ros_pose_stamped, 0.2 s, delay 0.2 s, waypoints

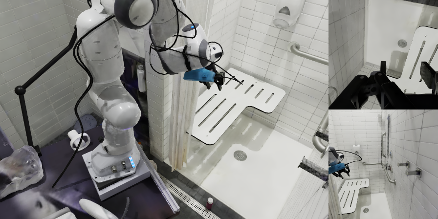R 500 50 601, 36 -17 -92, -42 85 -32, 51. Camera -172 -637 1370, 36 62 -70, 86 -50 0
pose: {position: {x: 0.5001, y: 0.0504, z: 0.6015}, orientation: {x: -0.243, y: 0.948, z: -0.128, w: 0.159}}
gripper: {position: 0.0505}

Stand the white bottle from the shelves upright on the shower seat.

pose: {position: {x: 0.4778, y: 0.0893, z: 0.5586}, orientation: {x: -0.283, y: 0.933, z: -0.166, w: 0.145}}
gripper: {position: 0.0500}
